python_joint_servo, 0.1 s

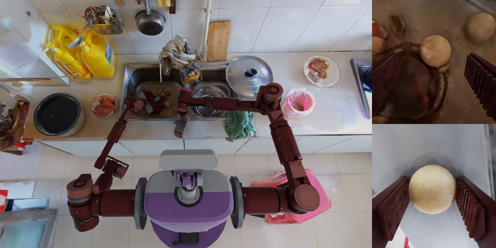R joints 12 98 -8 -72 87 82 10, 393 20 12, 0 0 -100, 94 -34 0, 38. L joints 36 86 -59 -65 -44 65 38, 620 169 -138, 30 -53 -79, -87 -49 0, 58. Camera 12 2 1221, 32 0 -95, -2 -100 -1
right.servo_j([0.207, 1.702, -0.136, -1.265, 1.521, 1.431, 0.181])
right.gripper.move(0.038)
left.servo_j([0.631, 1.494, -1.023, -1.135, -0.764, 1.131, 0.659])
left.gripper.move(0.058)

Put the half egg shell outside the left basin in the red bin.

right.servo_j([0.225, 1.694, -0.126, -1.278, 1.534, 1.443, 0.183])
right.gripper.move(0.035)
